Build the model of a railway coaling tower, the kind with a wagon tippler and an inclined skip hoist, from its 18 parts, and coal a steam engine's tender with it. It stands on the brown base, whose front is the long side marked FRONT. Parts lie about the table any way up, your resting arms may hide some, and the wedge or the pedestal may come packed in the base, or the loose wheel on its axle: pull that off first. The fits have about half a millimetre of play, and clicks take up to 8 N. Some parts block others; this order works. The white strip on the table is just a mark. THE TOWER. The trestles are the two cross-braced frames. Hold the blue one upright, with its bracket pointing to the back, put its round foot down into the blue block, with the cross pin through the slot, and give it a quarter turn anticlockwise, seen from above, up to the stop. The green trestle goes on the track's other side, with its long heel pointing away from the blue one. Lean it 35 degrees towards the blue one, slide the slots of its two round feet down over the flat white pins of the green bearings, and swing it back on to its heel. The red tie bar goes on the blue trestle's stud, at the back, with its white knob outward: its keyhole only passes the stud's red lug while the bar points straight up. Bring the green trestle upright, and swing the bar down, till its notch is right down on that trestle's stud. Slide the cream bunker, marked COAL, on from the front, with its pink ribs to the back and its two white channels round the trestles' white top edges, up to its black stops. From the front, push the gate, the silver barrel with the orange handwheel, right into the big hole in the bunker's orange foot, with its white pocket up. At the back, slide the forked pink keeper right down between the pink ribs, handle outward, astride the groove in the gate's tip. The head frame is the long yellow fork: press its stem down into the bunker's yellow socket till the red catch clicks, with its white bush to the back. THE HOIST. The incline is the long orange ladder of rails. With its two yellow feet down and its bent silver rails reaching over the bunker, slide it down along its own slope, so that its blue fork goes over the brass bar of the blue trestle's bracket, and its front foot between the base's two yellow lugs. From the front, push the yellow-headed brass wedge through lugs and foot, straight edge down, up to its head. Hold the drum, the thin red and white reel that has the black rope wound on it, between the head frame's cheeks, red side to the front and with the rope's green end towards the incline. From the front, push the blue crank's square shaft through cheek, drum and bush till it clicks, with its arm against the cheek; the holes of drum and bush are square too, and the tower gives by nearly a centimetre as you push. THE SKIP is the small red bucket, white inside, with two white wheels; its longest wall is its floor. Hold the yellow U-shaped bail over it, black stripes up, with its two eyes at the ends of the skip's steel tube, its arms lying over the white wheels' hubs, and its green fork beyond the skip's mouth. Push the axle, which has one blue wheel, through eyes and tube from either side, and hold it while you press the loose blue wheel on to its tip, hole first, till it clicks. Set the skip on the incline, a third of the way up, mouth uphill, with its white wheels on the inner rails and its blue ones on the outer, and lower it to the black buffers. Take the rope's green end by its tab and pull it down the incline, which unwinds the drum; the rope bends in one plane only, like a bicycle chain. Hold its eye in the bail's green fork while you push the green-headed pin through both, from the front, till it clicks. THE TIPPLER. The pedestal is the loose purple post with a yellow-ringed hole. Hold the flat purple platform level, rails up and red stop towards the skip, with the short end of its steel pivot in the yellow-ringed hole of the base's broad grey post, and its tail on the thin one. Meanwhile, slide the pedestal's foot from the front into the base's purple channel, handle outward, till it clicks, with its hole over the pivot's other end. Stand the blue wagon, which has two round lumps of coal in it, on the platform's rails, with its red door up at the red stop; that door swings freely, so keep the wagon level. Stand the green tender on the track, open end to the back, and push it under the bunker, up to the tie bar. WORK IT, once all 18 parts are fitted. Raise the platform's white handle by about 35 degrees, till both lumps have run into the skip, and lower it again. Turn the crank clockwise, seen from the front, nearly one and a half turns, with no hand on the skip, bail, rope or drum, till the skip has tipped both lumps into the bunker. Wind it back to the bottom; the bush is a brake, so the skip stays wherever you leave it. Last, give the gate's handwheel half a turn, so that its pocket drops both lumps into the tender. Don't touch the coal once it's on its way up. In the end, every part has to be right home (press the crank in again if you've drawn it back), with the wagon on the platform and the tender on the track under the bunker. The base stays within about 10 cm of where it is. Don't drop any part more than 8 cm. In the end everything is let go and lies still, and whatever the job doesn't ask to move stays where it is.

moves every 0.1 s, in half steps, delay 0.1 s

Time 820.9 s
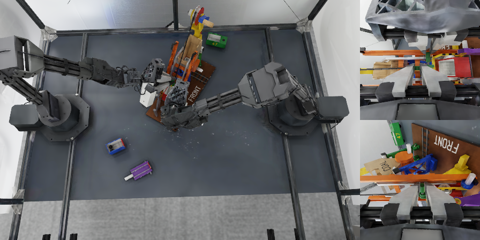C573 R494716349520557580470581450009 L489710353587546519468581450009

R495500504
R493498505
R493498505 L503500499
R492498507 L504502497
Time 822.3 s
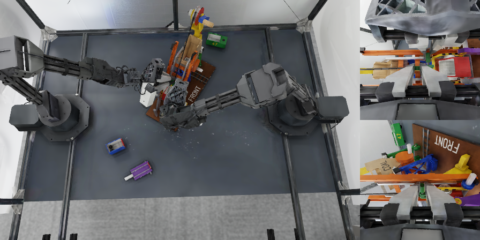C573 R494716349521556580471582451009 L488710353587546519468581451009

R495498502 L505502496
R494498503 L505502496
R492498502 L505500496
R492500502 L503500495
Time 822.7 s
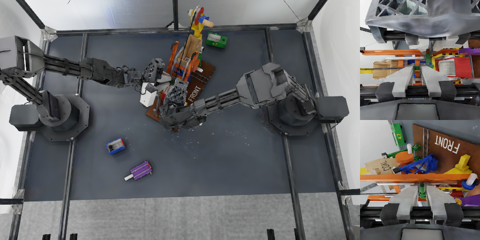C573 R494716349522556580471582451009 L489710353587546519468581450009

R491498504 L504500493
R491498504 L504500493
R488498505 L506500494
R487496507 L506500494
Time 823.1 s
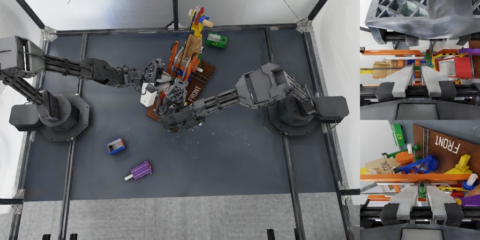C573 R494716349523556580471582451009 L489710353587546520469581450009

R485496506 L504500493
R487498507 L504500493
R487498507 L504500493
R485496506500498504492 L504500493
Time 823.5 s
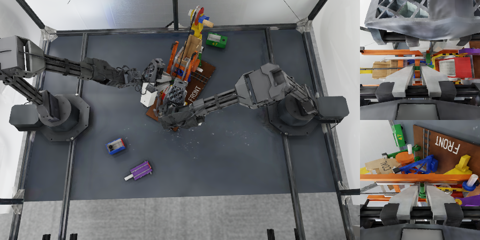C573 R494716349524556580472582451009 L489710353587546520469581450009

R487498507 L505500491
R500500500500500500492 L500500500500500500492
L500500500
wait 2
L502500497
R496500503 L504498493
R495500502 L505500491
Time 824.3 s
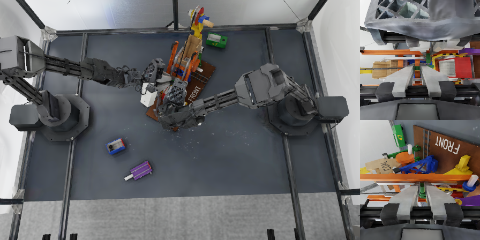C573 R494716349524555580472583451009 L489710353587546520469581450009

R494500503 L504500493
R491500504 L504500493
R491500504 L505500491
R490500506 L505498491
